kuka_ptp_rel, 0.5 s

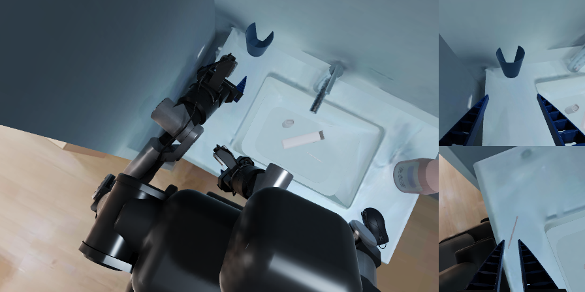R joints -30 -22 64 -125 154 -86 105, 171 88 152, 7 43 -90, 94 -34 -9, 23. L joints 3 19 -7 -133 -168 -61 -98, 433 192 254, 83 -15 -53, -18 -98 0, 80. Camera 119 89 1173, 11 5 -99, 42 -91 0

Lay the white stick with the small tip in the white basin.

R: PTP_REL {A1 -4.84, A2 -0.05, A3 4.18, A4 5.66, A5 -1.33, A6 5.58, A7 3.49}
R: GRIP(23.8)
L: GRIP(79.8)
